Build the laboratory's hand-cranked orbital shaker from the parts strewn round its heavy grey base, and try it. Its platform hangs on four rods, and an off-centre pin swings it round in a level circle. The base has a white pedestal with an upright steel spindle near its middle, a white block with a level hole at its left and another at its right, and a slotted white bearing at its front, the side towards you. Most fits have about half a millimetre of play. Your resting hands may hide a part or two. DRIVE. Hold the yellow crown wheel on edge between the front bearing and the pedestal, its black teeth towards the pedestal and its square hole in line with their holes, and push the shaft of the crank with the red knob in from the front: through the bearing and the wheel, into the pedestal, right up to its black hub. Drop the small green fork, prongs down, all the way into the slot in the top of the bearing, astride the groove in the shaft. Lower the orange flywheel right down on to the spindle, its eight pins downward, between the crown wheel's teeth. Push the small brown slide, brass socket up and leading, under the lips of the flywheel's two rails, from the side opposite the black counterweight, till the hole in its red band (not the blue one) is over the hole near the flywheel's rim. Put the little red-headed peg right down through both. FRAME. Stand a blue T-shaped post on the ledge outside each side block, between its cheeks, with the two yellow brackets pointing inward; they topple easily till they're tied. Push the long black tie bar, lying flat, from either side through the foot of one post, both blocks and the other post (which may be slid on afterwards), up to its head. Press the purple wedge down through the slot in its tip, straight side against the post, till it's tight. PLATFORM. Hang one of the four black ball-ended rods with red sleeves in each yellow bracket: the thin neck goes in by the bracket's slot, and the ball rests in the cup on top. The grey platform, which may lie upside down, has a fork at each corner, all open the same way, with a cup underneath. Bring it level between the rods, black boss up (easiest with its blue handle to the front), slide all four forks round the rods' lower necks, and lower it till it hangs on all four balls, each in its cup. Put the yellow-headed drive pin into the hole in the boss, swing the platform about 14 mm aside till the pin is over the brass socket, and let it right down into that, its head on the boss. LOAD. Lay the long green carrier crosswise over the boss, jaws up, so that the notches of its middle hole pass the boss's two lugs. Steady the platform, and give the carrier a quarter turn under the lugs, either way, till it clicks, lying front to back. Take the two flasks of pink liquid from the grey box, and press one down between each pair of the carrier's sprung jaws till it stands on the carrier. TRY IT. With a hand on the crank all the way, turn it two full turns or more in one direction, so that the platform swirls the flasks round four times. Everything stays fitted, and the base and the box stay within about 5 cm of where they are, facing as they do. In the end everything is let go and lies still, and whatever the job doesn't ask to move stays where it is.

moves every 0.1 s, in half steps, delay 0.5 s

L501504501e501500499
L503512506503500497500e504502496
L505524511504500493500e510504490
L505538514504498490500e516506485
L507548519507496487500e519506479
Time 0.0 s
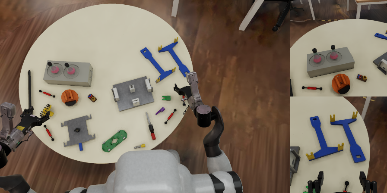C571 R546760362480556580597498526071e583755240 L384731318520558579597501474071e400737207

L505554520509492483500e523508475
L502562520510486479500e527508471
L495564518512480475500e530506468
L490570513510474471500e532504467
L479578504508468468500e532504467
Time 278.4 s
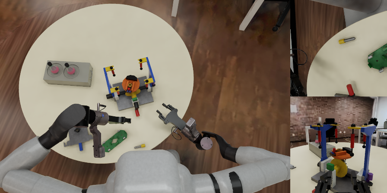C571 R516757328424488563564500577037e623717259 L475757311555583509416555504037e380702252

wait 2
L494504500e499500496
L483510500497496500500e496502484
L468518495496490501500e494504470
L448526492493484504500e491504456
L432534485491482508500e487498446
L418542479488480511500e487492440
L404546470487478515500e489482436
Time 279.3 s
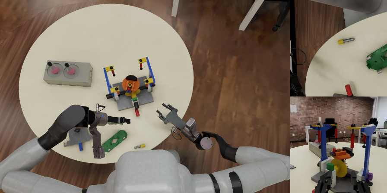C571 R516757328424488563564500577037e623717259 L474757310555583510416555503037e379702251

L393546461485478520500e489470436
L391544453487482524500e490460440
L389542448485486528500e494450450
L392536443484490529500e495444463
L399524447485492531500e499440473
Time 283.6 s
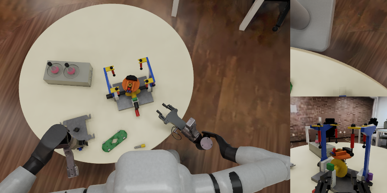C571 R516757328424488563564500577037e623717259 L414789285503600494404501472014e376697223

L499490504e500472508
hold
hold
L501498504
L501498504
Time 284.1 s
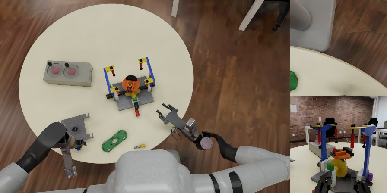C571 R516757328424488563564500577037e623717259 L414782285502600494404500472014e375686226

hold
hold
hold
hold
hold
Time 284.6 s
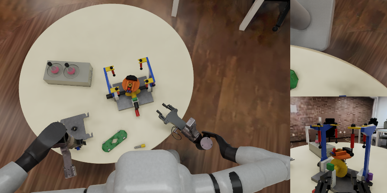C571 R516757328424488563564500577037e623717259 L413782285501600494404500472014e375683227

hold
L501498501501498499490e501490501
L506492506500498494490e500490500
L508484514502496490490e501494499
L514474526503492486490e501496496
L519464534503490480490e500496494
L525454543506488475490e500496492
L527440551510488471490e500498489
L531426556511488468490e502498487
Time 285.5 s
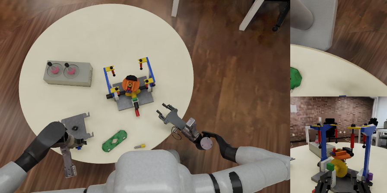C571 R516757328424488563564500577037e623717259 L415781285505600494404503471014e375682227

L534412564513488465490e502500490
L537400567518488461490e500500489
L538386566521490458490e502502487
L535372566522492457490e500504489
L530362563525494457490e500504492
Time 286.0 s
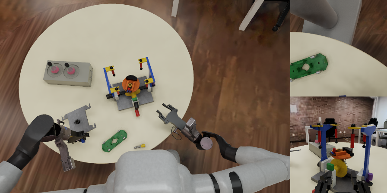C571 R516757328424488563564500577037e623717259 L424768295531595500412529462014e375682225

L526358556525496457490e500504492
L520356544525496459490e502506493
L515360536523498461490e502506493
L509368527523500464490e500506494
L504382518522500471490e500506494
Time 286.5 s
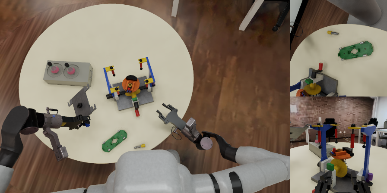C571 R516757328424488563564500577037e623717259 L434742308561578515430562463014e376682223

L501402510519500476490e500504494
L498424507515500480490e500504497
L496454504507500487490e501502499
L497482503e500500500
L499494501
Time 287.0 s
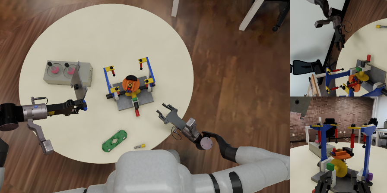C571 R516757328424488563564500577037e623717259 L439708317583548528457587478014e376683221

hold
hold
hold
hold
L503498503e500502503
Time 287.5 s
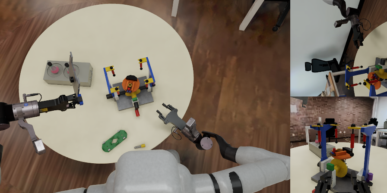C571 R516757328424488563564500577037e623717259 L439696318588536531467593485014e376684221

L514502512499502496490e498508516
L532506522494504494490e495518535
L553512529492508494490e495524555
L573512533492512494490e499526574
L594516534487516496490e502520592
L613520531484520501490e511510606
L630524522483522508490e520496619
